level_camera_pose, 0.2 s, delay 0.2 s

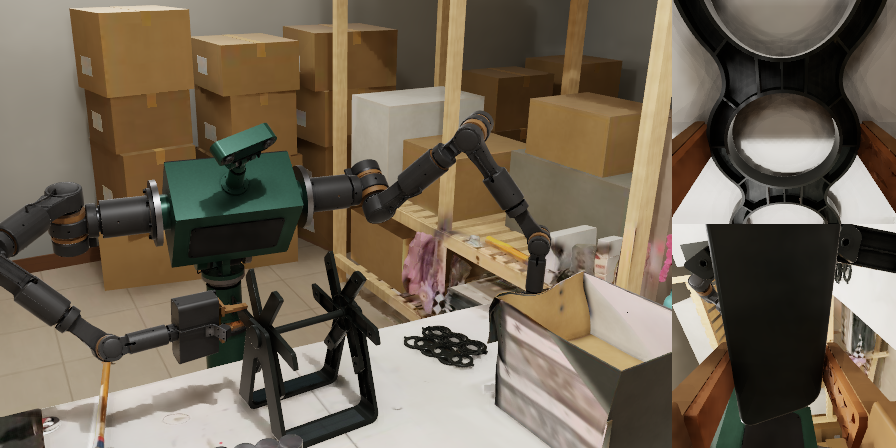R -205 721 1403, 85 0 52, -7 99 12, 33. L 479 919 1600, -1 100 1, 92 1 40, 59. Base. Head 19 44. Camera 932, 0 34 94, 100 0 0
R449680601585500552493599512033 L620730650499600501592501540059 B500500500 E500500

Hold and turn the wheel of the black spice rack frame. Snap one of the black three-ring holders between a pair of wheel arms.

R449677600586500552488597520026 L620730650499600501592501540018
